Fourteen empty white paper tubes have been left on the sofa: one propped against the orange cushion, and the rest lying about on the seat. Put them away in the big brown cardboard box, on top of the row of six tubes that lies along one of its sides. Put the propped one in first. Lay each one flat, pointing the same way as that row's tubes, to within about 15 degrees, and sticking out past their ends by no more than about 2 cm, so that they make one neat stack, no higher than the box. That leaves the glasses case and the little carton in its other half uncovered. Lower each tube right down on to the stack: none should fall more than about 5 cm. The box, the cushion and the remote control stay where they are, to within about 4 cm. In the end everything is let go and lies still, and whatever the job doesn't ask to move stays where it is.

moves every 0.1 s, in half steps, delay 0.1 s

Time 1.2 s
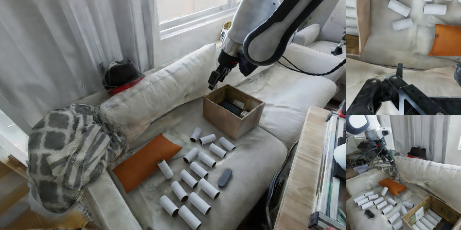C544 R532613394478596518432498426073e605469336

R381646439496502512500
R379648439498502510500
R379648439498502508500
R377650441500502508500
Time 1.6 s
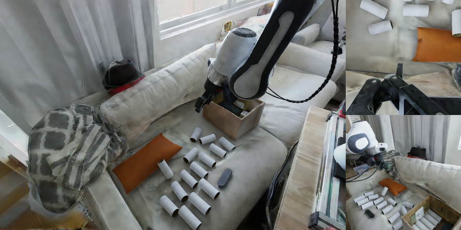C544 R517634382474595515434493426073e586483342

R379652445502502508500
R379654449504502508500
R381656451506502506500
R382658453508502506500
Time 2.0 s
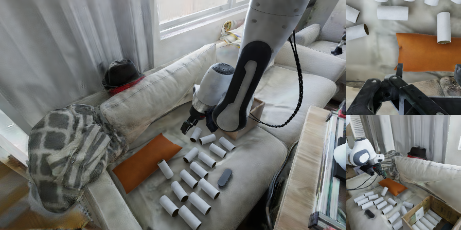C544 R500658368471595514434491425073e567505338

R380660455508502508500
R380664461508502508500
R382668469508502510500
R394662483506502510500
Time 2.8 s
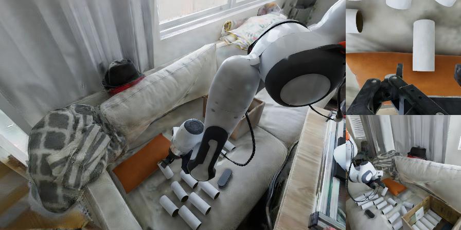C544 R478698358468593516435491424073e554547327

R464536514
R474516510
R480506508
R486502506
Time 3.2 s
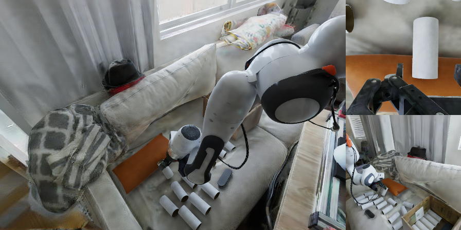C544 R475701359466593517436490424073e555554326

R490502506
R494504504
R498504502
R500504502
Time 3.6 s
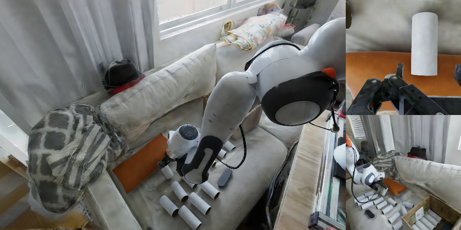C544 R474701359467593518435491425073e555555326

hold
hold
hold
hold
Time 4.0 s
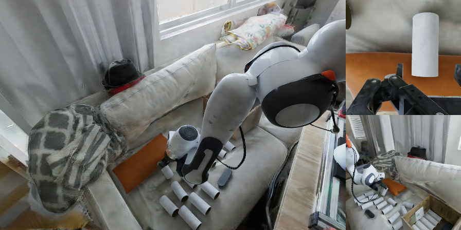C544 R474702359467593518435491425073e555556325

hold
R490522502
R480546504
R472562508
R468572510
R472560510
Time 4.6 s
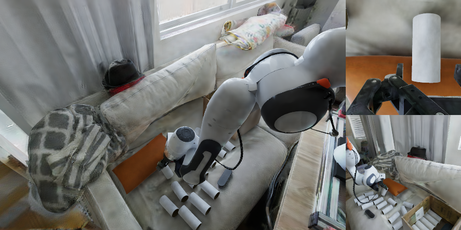C544 R472708360469593517434492425073e557562325

R476546508
R480528504500500506460
R484514504500500504460
R488506504500500504460
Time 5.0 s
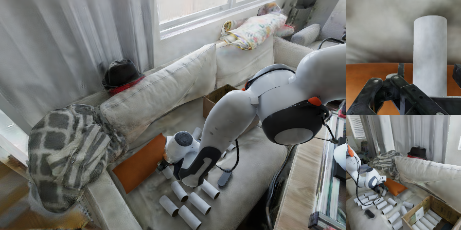C544 R470713360467593517435491425054e559571325

R492502506500502502460
R504472506500502502460
R514444504500502500460
R532404508498504500460
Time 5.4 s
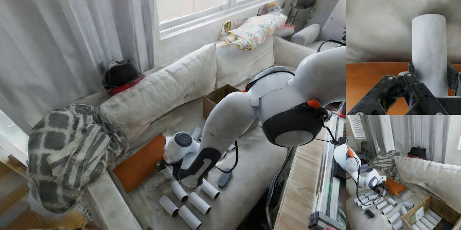C544 R469712361466592518434490425044e559569326

R550370511494508496460
R586348525486516492490
R616336537480522488490
R649342550472528486490
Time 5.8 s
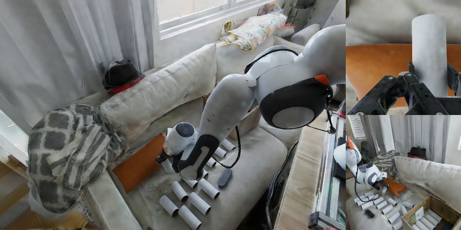C544 R473697368468593518428488432044e557552332

R671350558466532486490
R683364562460534486490
R687376562458536486490
R683386562454538486490
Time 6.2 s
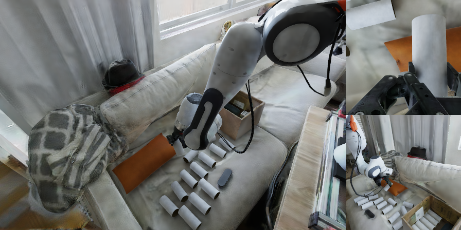C544 R495681384476597509414483452044e564529349

R675394560454542488490
R669402562454544490490
R665410564456546490490
R661420566458548488490
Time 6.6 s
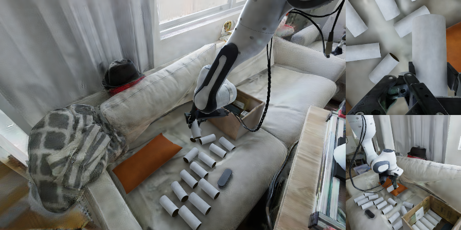C544 R520670400482598492403481482044e581514367

R657428568460550488490
R651438570464552486490
R651446576466554482490
R649458582468556480490
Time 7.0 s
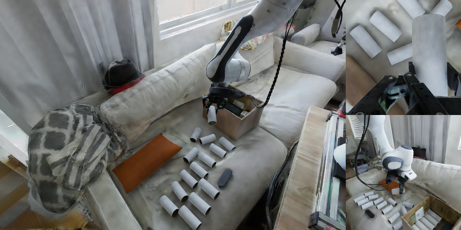C544 R549663417486596476402490518044e597507376

R645468591470556478490
R643486593472554476490
R643500597474554476490
R637534593476552476490
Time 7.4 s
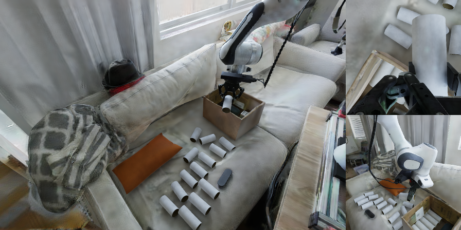C544 R571659430489594467410505543044e604509380

R631562591478548476490
R611602571478544478490
R591632557480540480490
R560666529480536482490
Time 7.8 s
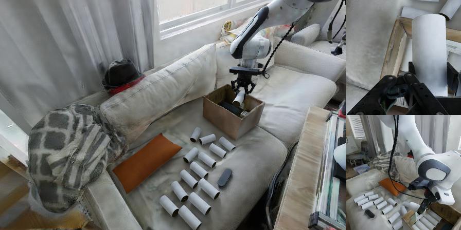C544 R591668442491591459424521562044e609523386

R538690510480536482490
R514688492484530486490
R502680482486526490490
R494650480492516494490
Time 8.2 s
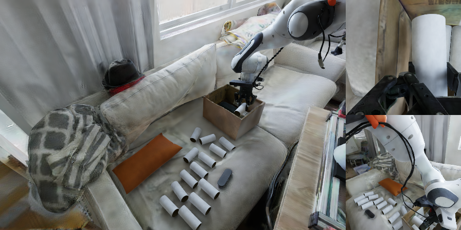C544 R597697438491587451438534571044e612550388

R490622484496510498490
R490586492498506500490
R490560498
R492532506
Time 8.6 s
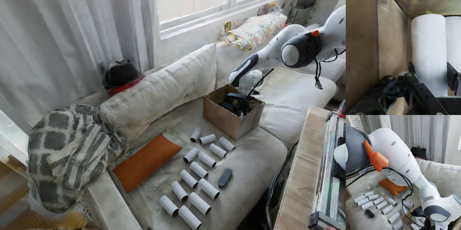C544 R596711435492586450440536572044e613565386

R496514508
R500504510
R502498508
R502498506
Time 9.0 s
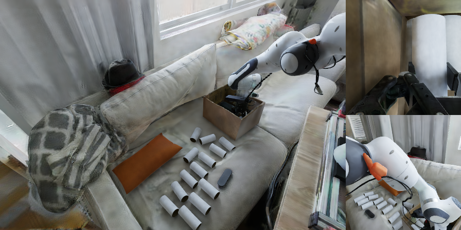C544 R595713436492586450440536572044e614570384

R504498504
R502500502
hold
hold
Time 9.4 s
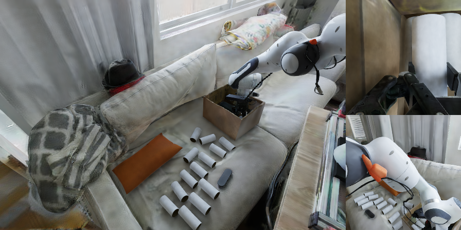C544 R595712436490586450441535573044e615571384

hold
hold
hold
hold
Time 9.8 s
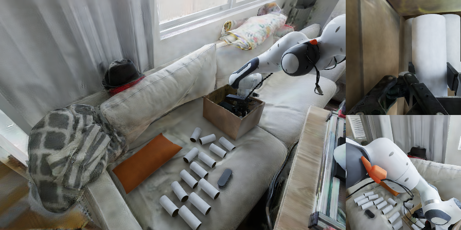C544 R595712436489586450441535573044e615571384

hold
hold
hold
hold
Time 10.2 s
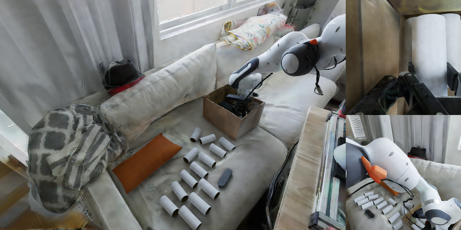C544 R595713436490586450441535573044e615571384

hold
R500500498500500500514
R500498500500500500509
R502480506500500500509
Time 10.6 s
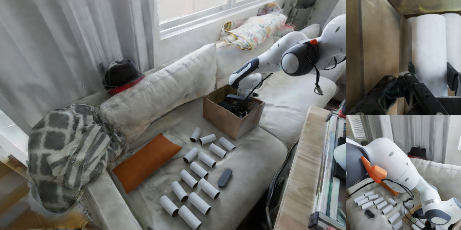C544 R595712436490586450441535573051e615570384

R502460514
R500416522504494502500
R498378526504488504500
R488348512508474508500
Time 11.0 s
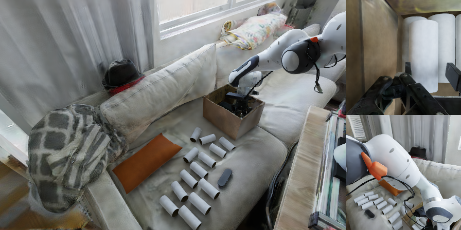C544 R594704441490587452439533572053e613561386

R478334494512460512500
R462338460518448516500
R449346431520438516500
R437366397522430518513
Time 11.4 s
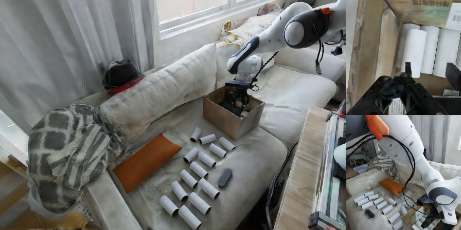C544 R586683444494591459421521557054e608539387

R433382373522424518513
R431412361522422518510
R433434359524420518500
R439466363524418518500
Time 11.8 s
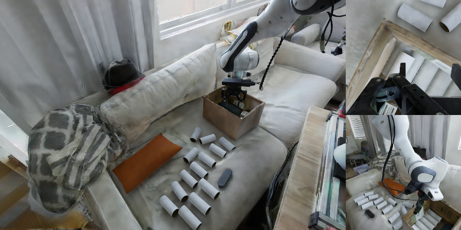C544 R572674431499594467405509529066e600521382

R443490369526418516500
R449520381526418516500
R451540388526418514500e458490470
R455564400524418514500
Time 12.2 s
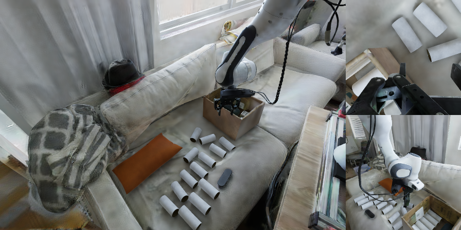C544 R558678411503598481401500484066e592516376

R455584410524418514500
R457614422524418514500
R459638430524420512500
R469648450524430510500
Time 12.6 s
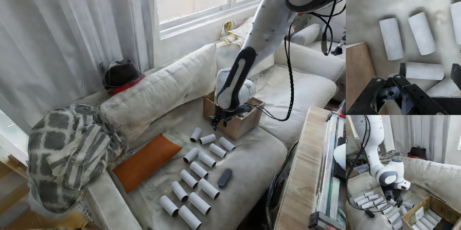C544 R550693396501600491415496447066e584527373

R478652472522438508500
R488628498518456506500
R494606516514470504500
R498566526510482502500
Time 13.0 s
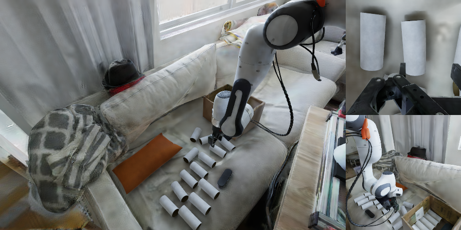C544 R548712391501600497428498431066e578542370

R498534530510488502500
R498512526508490502500
R500500520508492502500
R504498516506492502500
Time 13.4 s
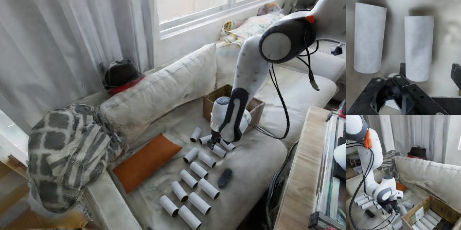C544 R547715393500600498429499430066e577547369

R506498512506492500500
R508498510504494500500
R506498504
hold
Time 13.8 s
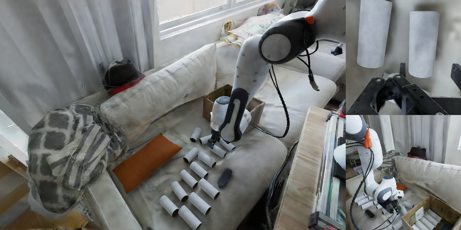C544 R547715395500600500431500428066e577548369

hold
R504498498
R504498498
R502498498
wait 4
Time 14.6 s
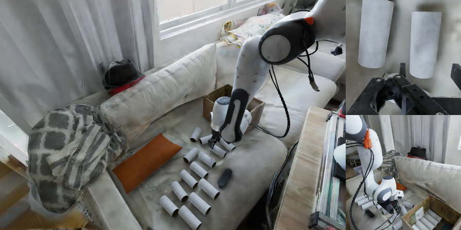C544 R548715394500600500432500427066e577550369

R500522502
R498546504
R498566506
R494580508
R492572510
R492558512
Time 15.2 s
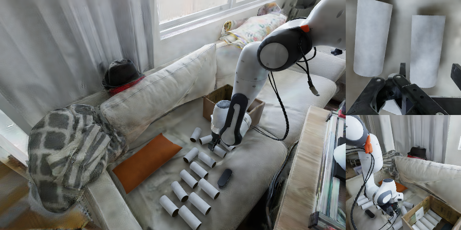C544 R548723393500600500432500427066e577555368

R490538514500500500460
R490524514500500500460
R492516512498502500460
R494514510498502500460
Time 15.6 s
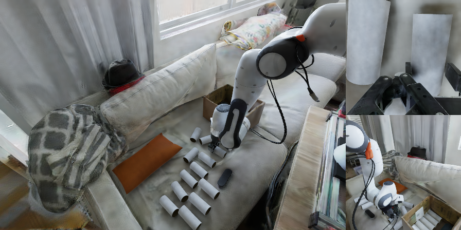C544 R548725394499600501432500427044e578558367

R498482508498502498460
R502452506498502498460
R508400512498508500460
R516352516498516502490
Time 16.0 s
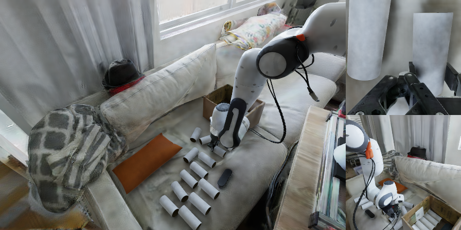C544 R547723396499600502431500428043e578554368

R530312530500534504490
R546290540498548506490
R563290551498562508490
R575296559498570512490
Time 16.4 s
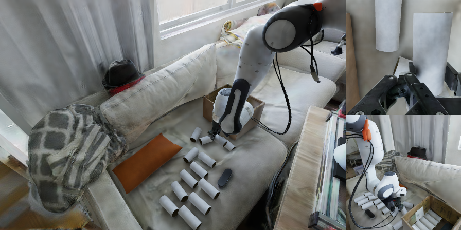C544 R550699406496600505419500442043e582535372

R585314571498576514490
R589330579498580518490
R591358595498584520490
R591382607498586522490
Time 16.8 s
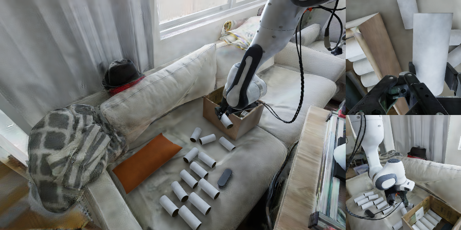C544 R564673425490599510402492483043e597513378

R587420623498588522490
R583450635496588522490
R565494643496584524490
R548528656496582524490
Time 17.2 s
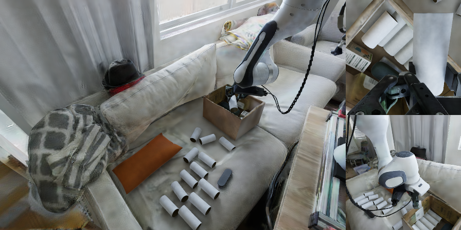C544 R580665446486598516405482526043e610511383

R513574646496576524490
R487612634496572524490
R453650608496566524490
R433674591498562524490
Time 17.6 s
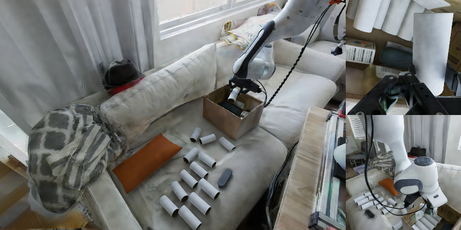C544 R582677463483596521422474557043e613527388

R425680575500554520490
R427676565500546518490
R437652557502532512490
R451630555504520508490
